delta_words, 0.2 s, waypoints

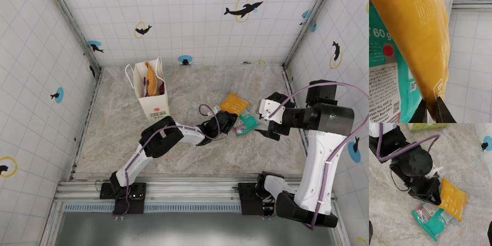R 240 595 354, -52 69 49, 26 -42 87, 96. L 224 871 520, 71 32 63, 23 -95 21, 8. Camera 943, -3 87 49, 100 3 0

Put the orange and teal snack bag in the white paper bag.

R right 0 tipaway 0 open 1 L left 10 up 46 near 6 tipaway 0 close 8
